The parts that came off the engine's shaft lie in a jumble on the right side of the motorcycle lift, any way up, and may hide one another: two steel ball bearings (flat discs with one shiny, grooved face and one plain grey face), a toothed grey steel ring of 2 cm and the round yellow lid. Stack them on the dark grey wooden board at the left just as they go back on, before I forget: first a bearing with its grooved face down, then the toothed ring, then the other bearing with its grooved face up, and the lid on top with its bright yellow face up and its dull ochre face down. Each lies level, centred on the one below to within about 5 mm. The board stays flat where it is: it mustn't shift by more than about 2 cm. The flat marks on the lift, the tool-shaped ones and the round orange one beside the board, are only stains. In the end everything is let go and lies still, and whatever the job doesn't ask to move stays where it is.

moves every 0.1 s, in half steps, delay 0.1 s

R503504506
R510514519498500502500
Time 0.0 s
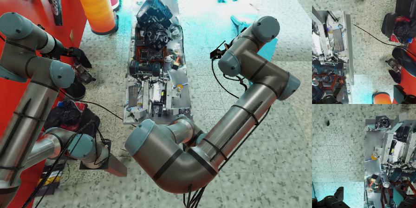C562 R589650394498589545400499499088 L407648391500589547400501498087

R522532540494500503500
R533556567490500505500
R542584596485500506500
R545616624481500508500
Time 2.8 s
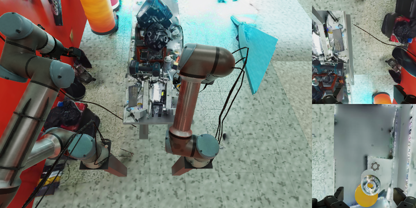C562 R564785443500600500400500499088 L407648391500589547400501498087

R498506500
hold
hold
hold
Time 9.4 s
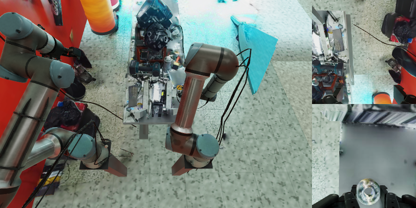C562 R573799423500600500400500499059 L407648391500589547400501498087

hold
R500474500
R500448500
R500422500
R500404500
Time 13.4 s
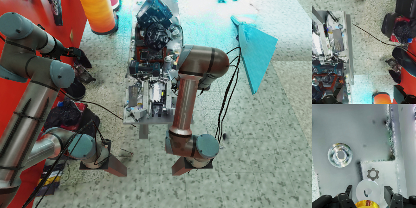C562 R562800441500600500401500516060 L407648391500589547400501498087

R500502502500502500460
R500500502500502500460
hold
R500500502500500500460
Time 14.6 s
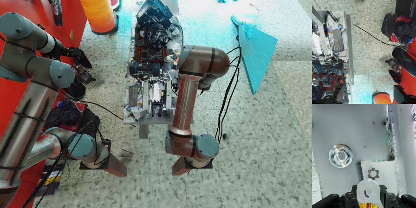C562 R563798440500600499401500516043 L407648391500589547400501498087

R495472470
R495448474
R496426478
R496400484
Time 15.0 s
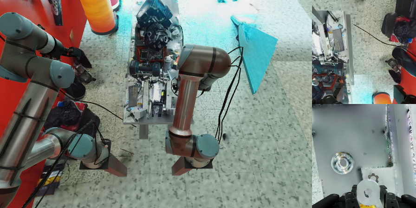C562 R562794437500600500401500516043 L407648391500589547400501498087

R497382490
R499404494
R500430496
R500458498
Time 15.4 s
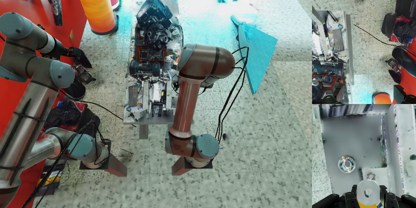C562 R562781436500600500401500516043 L407648391500589547400501498087

R500478498
R500488500
R500494500
hold
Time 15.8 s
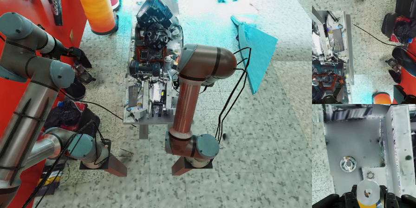C562 R562779436500600500401500516043 L407648391500589547400501498087

hold
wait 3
R481502506500492500490
R426502520500476500490
R345502536500450500490
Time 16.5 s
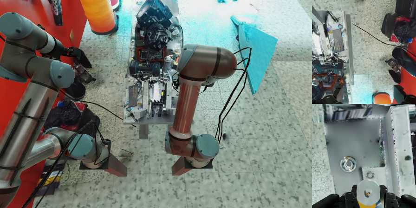C562 R559779437500600500401500513043 L407648391500589547400501498087

R251504544500422500490
R278504535500430500490
R211504522500412500490
R278502509498434500490
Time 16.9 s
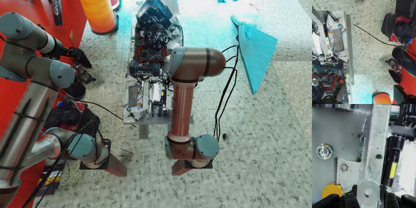C562 R531779442500600500402500482043 L407648391500589547400501498087

R215502488498418500490
R281502485498438500490
R224502459500422500490
R289502462500440500490
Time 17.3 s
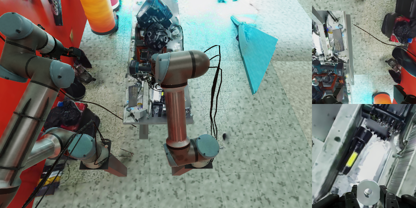C562 R505779441500600500410500457043 L407648391500589547400501498087

R252502440500430500490
R253502423500430500490
R304502434500446500490
R341502440500456500490
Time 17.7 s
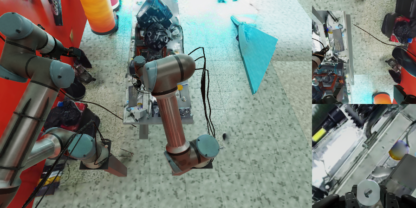C562 R477779434500600500425500433043 L407648391500589547400501498087

R399502458500472500490
R439502474498482500490
R468502485498490500490
R483504492
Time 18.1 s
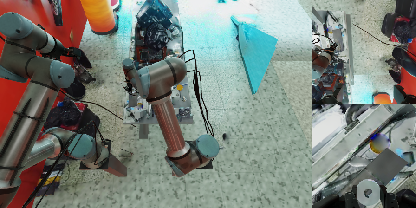C562 R465779429500600500434500425043 L407648391500589547400501498087

R492504497
R496504498
hold
hold
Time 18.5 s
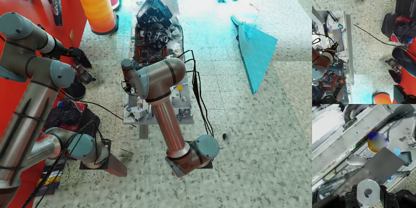C562 R464779429500600500434500425043 L407648391500589547400501498087

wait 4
R500528502
R502582500
R502610500
R502596500
R500568500
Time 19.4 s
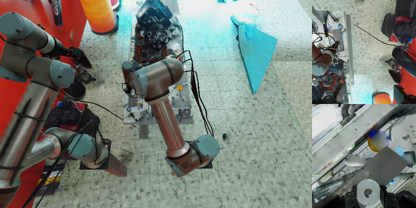C562 R464788429500600499434499425043 L407648391500589547400501498087

R500540502
R500520502
R500508502
hold
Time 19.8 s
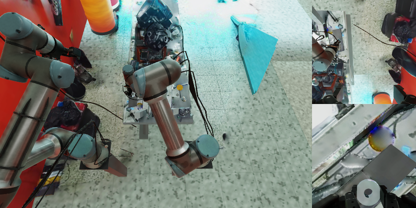C562 R464793429500600499434499425043 L407648391500589547400501498087

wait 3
R500502500
R500506500
R500508500
R500510500
R500510500
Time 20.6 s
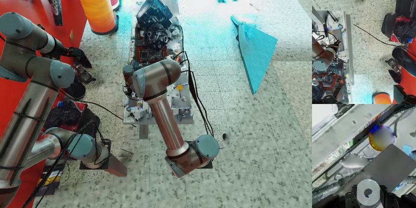C562 R464794429500600500434499425043 L407648391500589547400501498087

R500510500
R500508500
R500506500
R500502500500500500517
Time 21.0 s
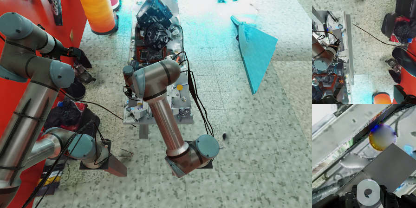C562 R464795429500600500434499425043 L407648391500589547400501498087

R500502500500500500517
R500500498500500500517
R500500498500500500517
R500498498500500500516
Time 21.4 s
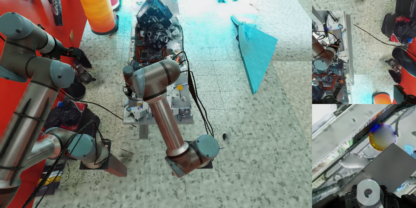C562 R464795429500600500434500425058 L407648391500589547400501498087

hold
R500466498
R500436500
R500404500
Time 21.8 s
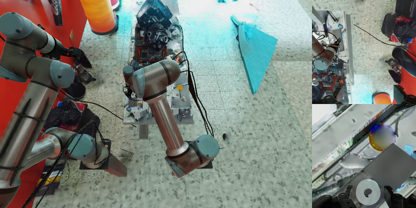C562 R464792429500600499434499425060 L407648391500589547400501498087

R500384500
R500402500500500500480
R500426500500500500480
R500454500500500500480
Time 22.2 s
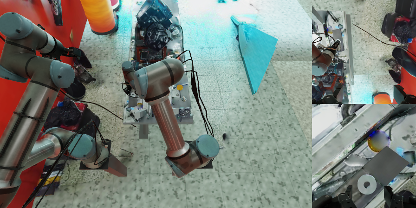C562 R464781429500600499434499425054 L407648391500589547400501498087

R500474500
R500486500500500500491
R500492500
R500494500
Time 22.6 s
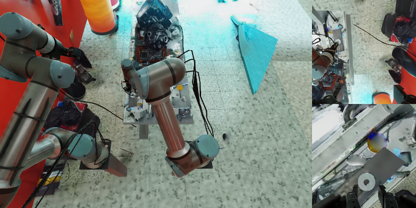C562 R464779429500600499434499425040 L407648391500589547400501498087

hold
hold
hold
hold
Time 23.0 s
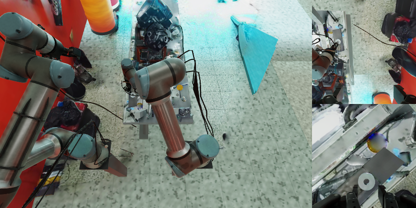C562 R465778429500600499434499425040 L407648391500589547400501498087

hold
R523504510
R584506531
R671506558
R770506578
R738504565
R797506555
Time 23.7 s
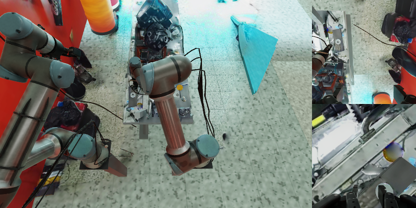C562 R489779437500600499434499425040 L407648391500589547400501498087

R725504535
R778504519
R712502508
R756502491
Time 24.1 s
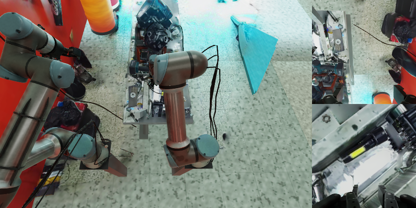C562 R516780440500600499434499425040 L407648391500589547400501498087

R772502469
R720500471
R709500460
R659500461
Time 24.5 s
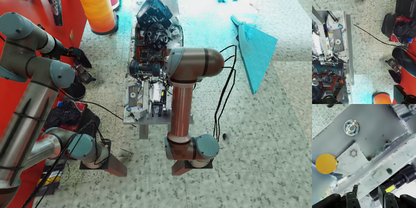C562 R545780437500600499434499425040 L407648391500589547400501498087

R611500470
R568500481
R537500490
R518500496
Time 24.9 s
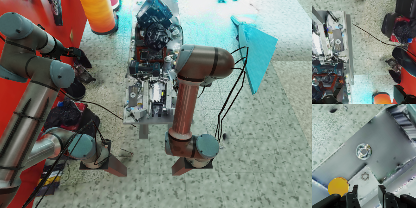C562 R558780434500600499434499425040 L407648391500589547400501498087

R508500499
R504500500
hold
hold
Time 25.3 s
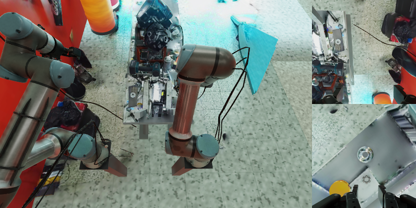C562 R559780434500600499434499425040 L407648391500589547400501498087

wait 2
R498530502
R498590502
R498624500
R498610498
R498580498
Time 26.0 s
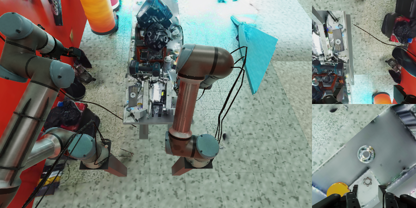C562 R559791434500600500434500425040 L407648391500589547400501498087

R498548496
R498526498
R498514498
R498508500
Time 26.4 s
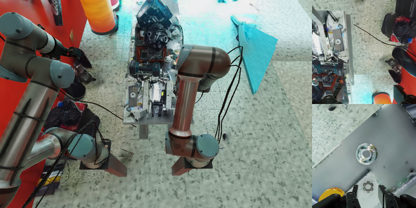C562 R559795434500600500434500425040 L407648391500589547400501498087

R498504500
hold
hold
hold
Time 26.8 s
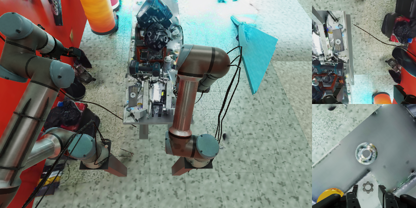C562 R559796434500600499434499425040 L407648391500589547400501498087

hold
R500504498
R500510498
R500518498
R500524498
R500524500
R500522500
R500516500
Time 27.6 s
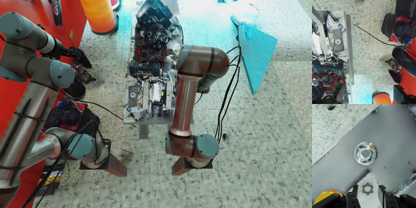C562 R559798434500600499434499425040 L407648391500589547400501498087

R500512500
R500508500502500500461
R500504500502500500461
R502502500502500500461
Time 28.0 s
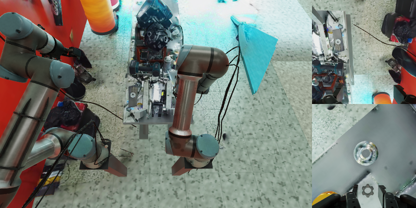C562 R559800434500600500434500425034 L407648391500589547400501498087

hold
R500500500500500500472
R500500500500500500477
R500460500498500500477
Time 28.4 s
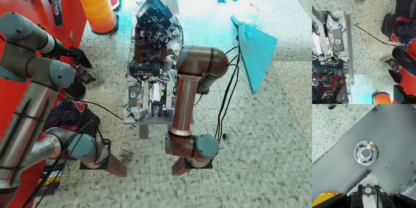C562 R559799434500600500434500425023 L407648391500589547400501498087

R500418500498500500477
R500378500
R500348502
R500376502
R500412500
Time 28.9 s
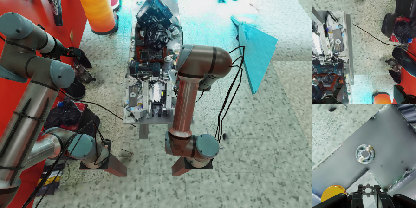C562 R559786434500600499434499425023 L407648391500589547400501498087

R500448500
R500472500
R500484502
R500490502
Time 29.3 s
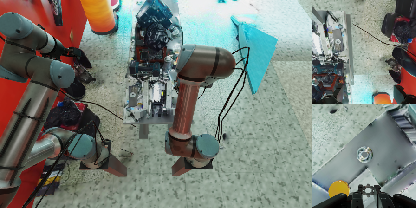C562 R559780433500600499434499425023 L407648391500589547400501498087

R500494502
hold
hold
hold
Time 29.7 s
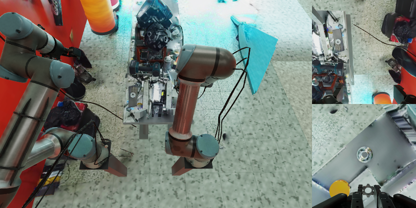C562 R559779434500600499434499425023 L407648391500589547400501498087

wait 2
R483502506
R432504521
R353504538
R261506545
R287504537
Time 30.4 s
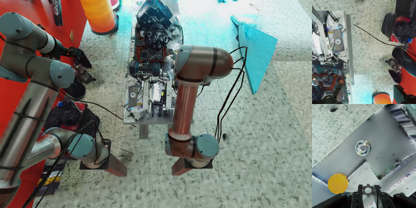C562 R544779438500600500434500425023 L407648391500589547400501498087

R223504523
R286504510
R226502491
R287502486
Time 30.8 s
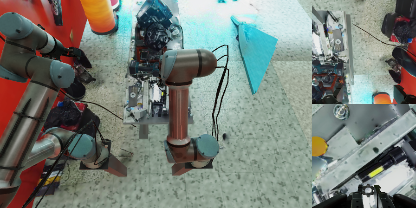C562 R515779441500600500434500425023 L407648391500589547400501498087

R233502464
R295502465
R259502445
R259502429
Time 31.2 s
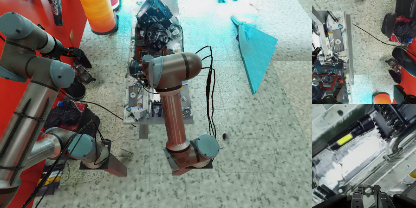C562 R491779438500600500434500425023 L407648391500589547400501498087

R309502440
R343502444
R401502460
R441504474
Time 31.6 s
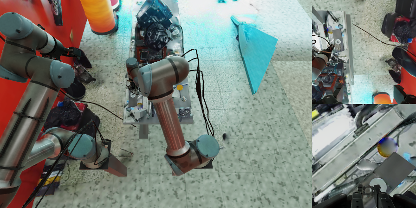C562 R468779431500600500434500425023 L407648391500589547400501498087

R468504483
R485504490
R493504495
R498504496
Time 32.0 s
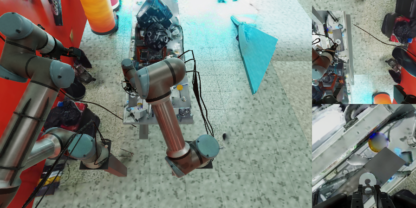C562 R464779429500600500434500425023 L407648391500589547400501498087

R500502496
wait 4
R500524502
R498566504
R498588504
R497576506
